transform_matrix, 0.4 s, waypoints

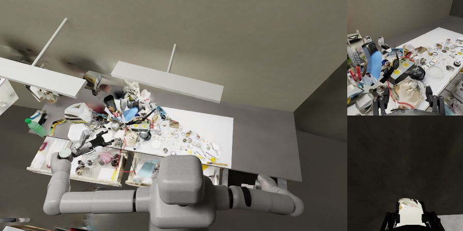R 78 -615 -169, -13 -38 -91, 95 -32 -1, 34. L 406 428 204, 58 -75 -31, -79 -61 0, 68. Camera -112 37 1357, 50 -1 -87, -3 -100 0
right matrix: 0.289 0.948 -0.134 0.078 0.867 -0.318 -0.383 -0.615 -0.406 -0.006 -0.914 -0.169; gripper: 0.034
left matrix: 0.190 -0.792 0.581 0.406 -0.249 -0.611 -0.751 0.428 0.950 -0.002 -0.313 0.204; gripper: 0.068

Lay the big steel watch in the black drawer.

right matrix: 0.289 0.948 -0.131 0.081 0.866 -0.317 -0.386 -0.617 -0.408 -0.002 -0.913 -0.177; gripper: 0.000
left matrix: 0.189 -0.793 0.579 0.406 -0.248 -0.609 -0.753 0.428 0.950 -0.002 -0.312 0.204; gripper: 0.069
